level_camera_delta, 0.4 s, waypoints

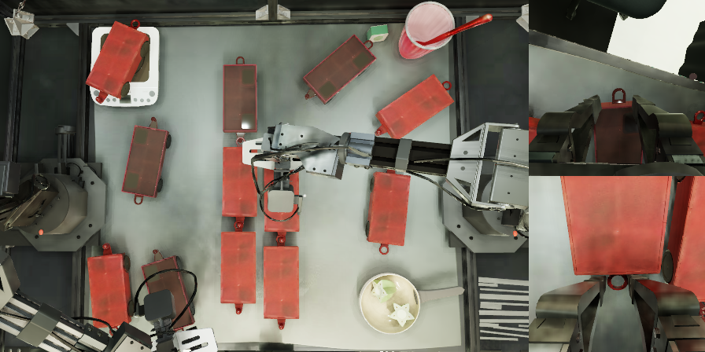R 14 810 101, -1 100 0, -100 -1 0, 20. L -191 773 -280, -14 99 -6, -94 -15 -30, 33. Camera 850, -3 100 7, 100 3 0

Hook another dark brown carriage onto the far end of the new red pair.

R500500500500500500480 L490542499501500501502
